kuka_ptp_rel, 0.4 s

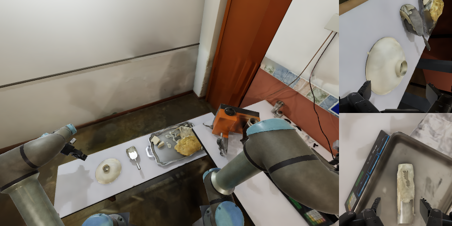R joints 2 -79 91 -102 -91 46, 155 -841 433, 0 0 -100, 73 -69 0, 64. L joints 123 -35 74 -81 -119 -113, 454 580 136, -29 -76 -58, -21 -54 81, 87. Camera -48 -41 1173, 65 -3 -76, -7 -100 -2

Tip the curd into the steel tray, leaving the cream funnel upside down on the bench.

END
